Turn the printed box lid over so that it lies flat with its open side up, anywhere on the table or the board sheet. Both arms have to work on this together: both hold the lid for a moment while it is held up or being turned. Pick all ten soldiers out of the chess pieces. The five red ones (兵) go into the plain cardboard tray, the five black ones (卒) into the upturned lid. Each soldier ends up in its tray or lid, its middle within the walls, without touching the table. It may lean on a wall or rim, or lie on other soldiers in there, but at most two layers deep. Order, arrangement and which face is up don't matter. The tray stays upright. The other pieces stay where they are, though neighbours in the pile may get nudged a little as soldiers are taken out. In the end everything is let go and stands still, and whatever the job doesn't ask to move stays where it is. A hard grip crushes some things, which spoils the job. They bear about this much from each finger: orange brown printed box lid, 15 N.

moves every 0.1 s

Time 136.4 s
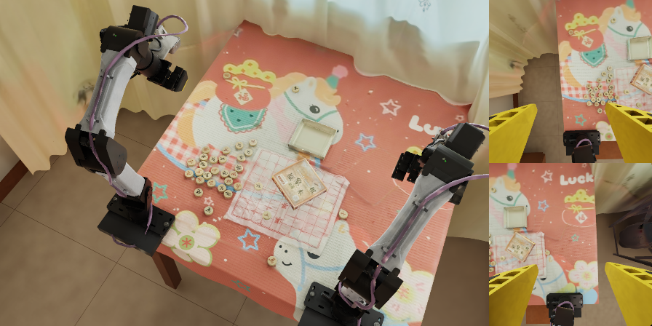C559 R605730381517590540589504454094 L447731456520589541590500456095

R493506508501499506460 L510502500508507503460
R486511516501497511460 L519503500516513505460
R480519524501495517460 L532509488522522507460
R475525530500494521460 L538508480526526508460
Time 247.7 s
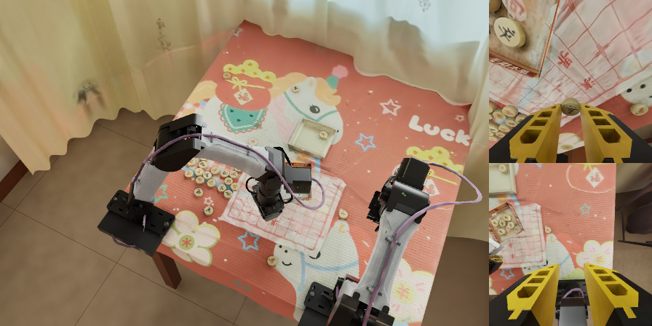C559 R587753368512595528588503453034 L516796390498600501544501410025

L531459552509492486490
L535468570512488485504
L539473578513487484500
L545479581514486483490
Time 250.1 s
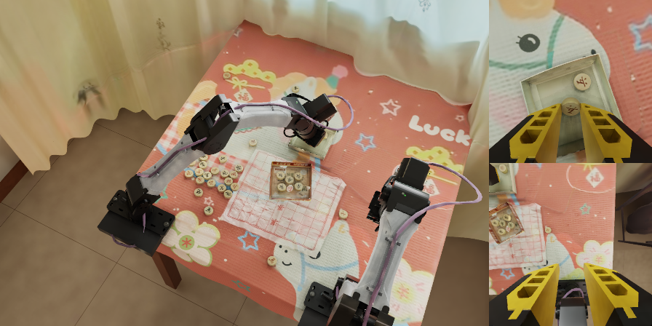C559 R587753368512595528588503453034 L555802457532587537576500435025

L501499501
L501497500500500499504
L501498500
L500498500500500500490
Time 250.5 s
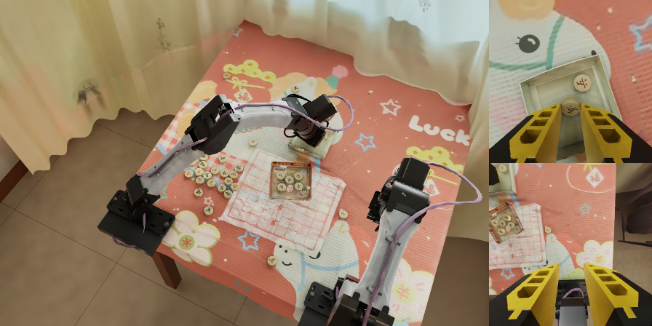C559 R587753368512595528588503453034 L555802458532587538576500435025

L500498499
L500498499500500500504
hold
L500498500500500500490
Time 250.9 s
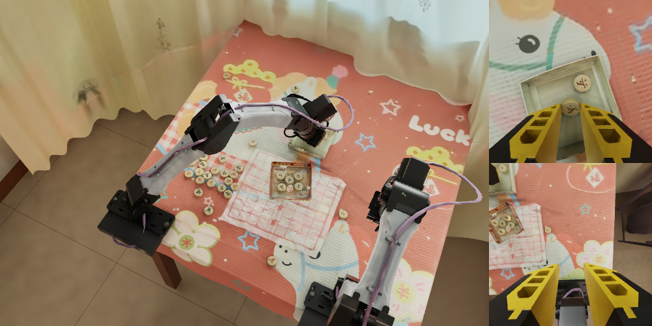C559 R587753368512595528588503453034 L555802458532587538576500435025

hold
L500499499500500500514
L499499499500500500514
L499500499500500500510
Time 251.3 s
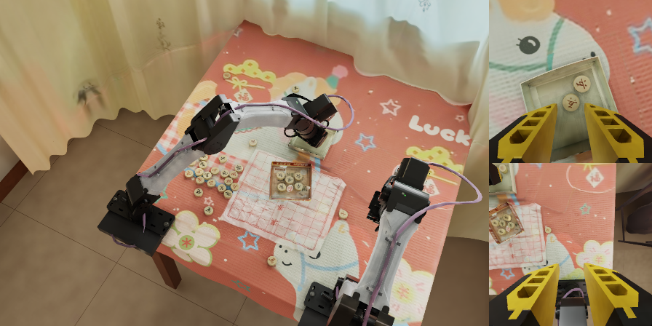C559 R587753368512595528588503453034 L555802458532587538576500435037

hold
hold
hold
L495489496499500502500
L490479493499500503500
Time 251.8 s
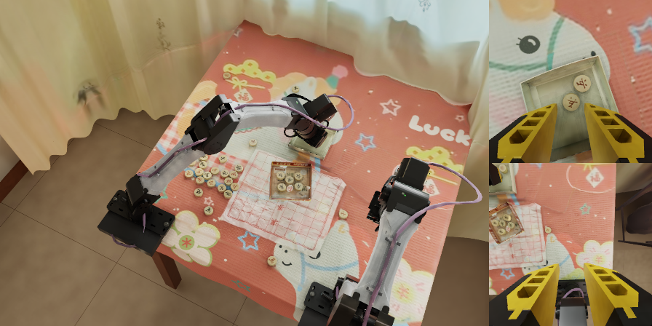C559 R587753368512595528588503453034 L555802457531587537576501435037

L488462487499504502500
L490444483501508499500
L476443472500516501500
L460454461498523505500
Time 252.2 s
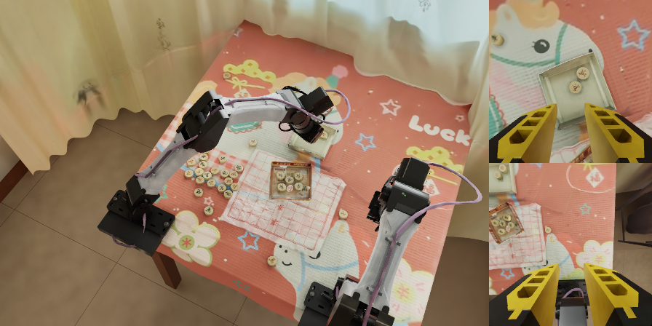C559 R587753368512595528588503453034 L548790454531588536572503430037

L444478450496529511500
L439494446494532513500
L438504444494533514500
L441506444494533513500
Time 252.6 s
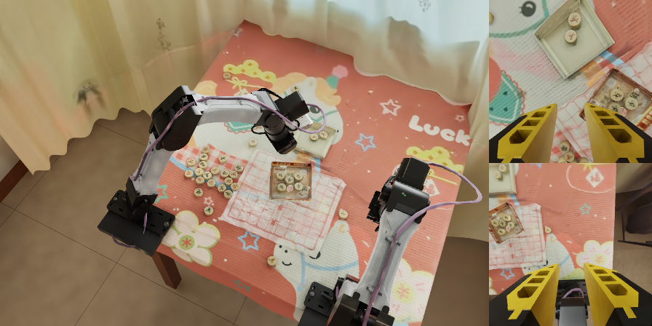C559 R587753368512595528588503453034 L527788440526594524550509414037

L442507445494532511500
L442509446494532511500
L444511449493529510500
L448512452493527510500
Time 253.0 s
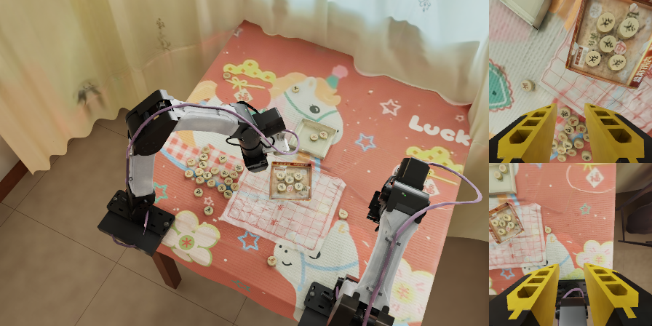C559 R587753368512595528588503453034 L507792427518597514523510403037

L456511458494522508500
L461510463494519507500
L476505474495513504500
L487501483496508502500
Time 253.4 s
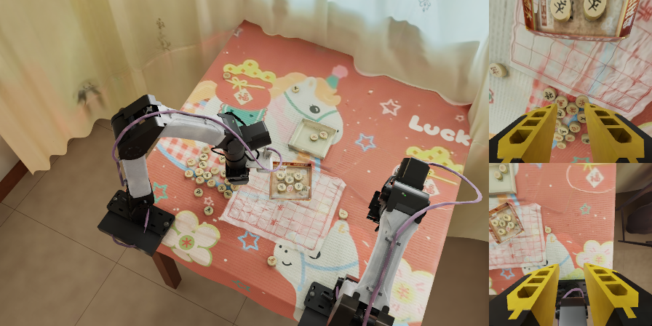C559 R587753368512595528588503453034 L496795419513599510507509401037

L496498489496505500500
L497498490496503500500
L497498490496503500500
L497498490496502500500
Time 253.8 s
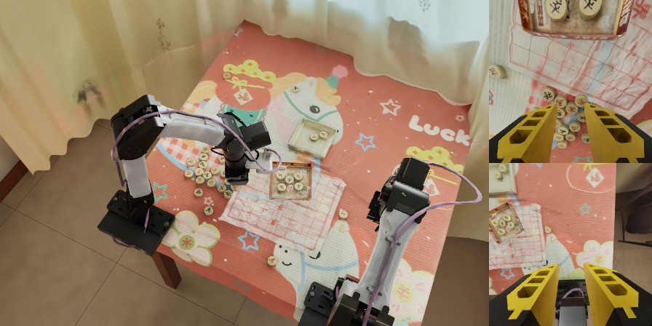C559 R587753368512595528588503453034 L496795419513599509505508400037

L497499491497502500500
L497500493
L497501496
L498501498
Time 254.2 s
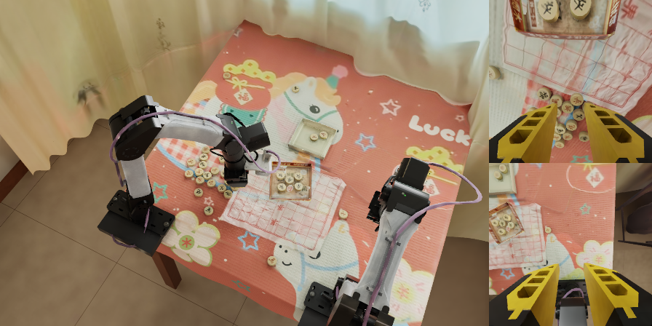C559 R587753368512595528588503453034 L496794416513599506503506400037

hold
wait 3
L499508497497501502500
L497515494495502504500
L496520494494502506500
